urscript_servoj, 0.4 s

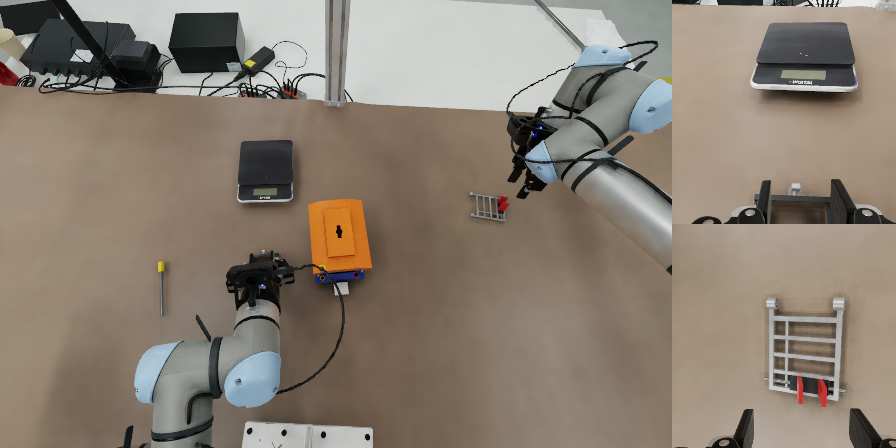R joints 68 -46 48 -96 143 -72, 661 -507 81, -37 7 -93, 92 -9 -38, 68. L joints -13 -123 -93 -93 -43 265, 447 130 67, 79 19 -59, 21 -98 -5, 44. Camera 255 -28 725, 40 -1 -92, 4 -100 3
servoj([1.1855, -0.8039, 0.8382, -1.6822, 2.4924, -1.2530]) # right
rq_move(58) # right
servoj([-0.2237, -2.1434, -1.6247, -1.6176, -0.7460, 4.6276]) # left
rq_move(127) # left

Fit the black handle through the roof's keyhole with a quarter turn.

servoj([-0.1868, -2.1232, -1.6345, -1.6022, -0.6996, 4.6228]) # left
rq_move(128) # left
